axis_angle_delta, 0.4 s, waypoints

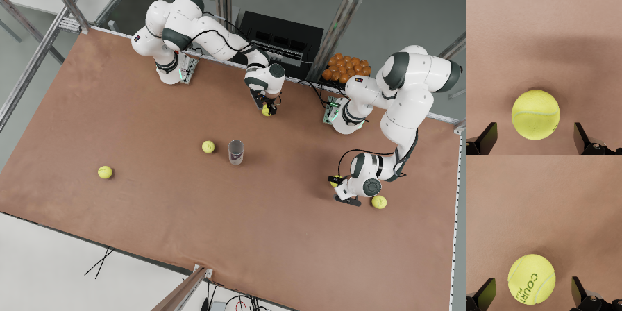R 61 75 73, -1 -2 -100, -75 -66 2, 88. L 358 549 72, -25 -4 -97, 4 -100 3, 89. Camera 779 107 1433, -28 -9 -96, -30 95 0

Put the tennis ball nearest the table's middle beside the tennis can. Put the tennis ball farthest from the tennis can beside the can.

right position: -0.3 1.0 -3.6; rotation: 0.86 -0.28 -0.43 1.7; gripper: 8.9
left position: -0.2 0.3 -3.4; rotation: -0.29 -0.95 -0.12 0.6; gripper: 8.9
